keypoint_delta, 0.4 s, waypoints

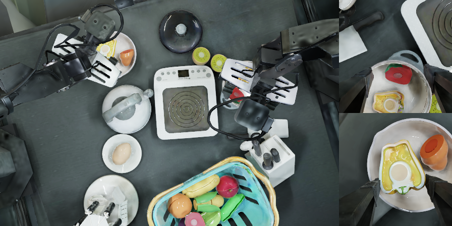R -163 730 161, 19 90 40, 84 7 -54, 47. L 161 683 46, -16 92 -36, -93 -2 37, 56. Camera 788, 0 100 3, 100 0 0

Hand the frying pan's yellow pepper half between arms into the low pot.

R501499501512502492488500507 L538525536482499542460497488
